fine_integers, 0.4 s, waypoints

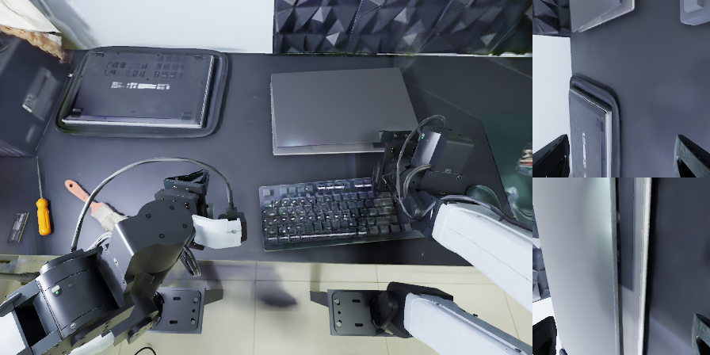R 327 -258 64, 76 -1 -65, -65 -4 -76, 84. L 201 111 141, 79 -23 -56, -58 0 -82, 67. Camera 49 -1 571, 39 1 -92, 1 -100 0
32692,-25763,6382,-17465,16808,-8201,8417,20058,11083,14131,-15988,18015,-10831,6700

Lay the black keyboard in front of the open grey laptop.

34795,-21593,9239,-15674,15259,-9340,8470,20058,11083,14131,-15968,18026,-10821,6690
